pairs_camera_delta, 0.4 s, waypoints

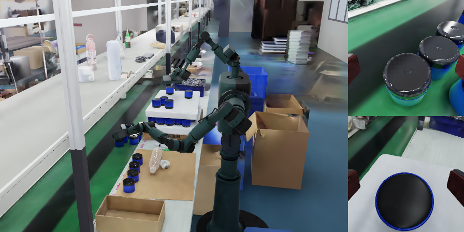R -30 -242 2473, -18 21 96, 98 -7 20, 76. L -340 118 2089, -53 18 83, 81 -20 55, 83. Camera 897, 0 -94 -34

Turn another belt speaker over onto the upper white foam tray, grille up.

R: position x=+0 y=+0 z=+0 grip=-1 | L: position x=-7 y=+5 z=+10 rotation rx=-0.1 ry=+2.3 rz=+0.8 grip=-8
